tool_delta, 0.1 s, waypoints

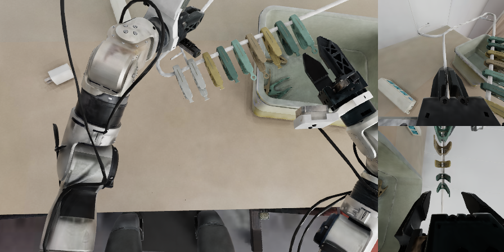R 227 472 246, -48 2 88, -12 -99 -5, 64. L 36 489 322, 60 48 64, 76 -8 -65, 6. Camera 701, 4 97 24, 100 -4 0

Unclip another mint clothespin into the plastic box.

R500496519501500500482 L500501500499500500494
